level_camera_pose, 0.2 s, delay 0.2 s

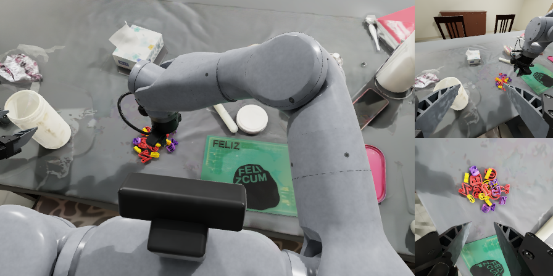R -109 765 362, 0 100 -1, 48 1 88, 41. L -399 559 297, 40 59 71, 88 -1 -48, 83. Camera 864, 0 90 43, 100 0 0
R473691340500600499548501588041 L400640324540559571588499452083

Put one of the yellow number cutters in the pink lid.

R469695342500600499548501588040
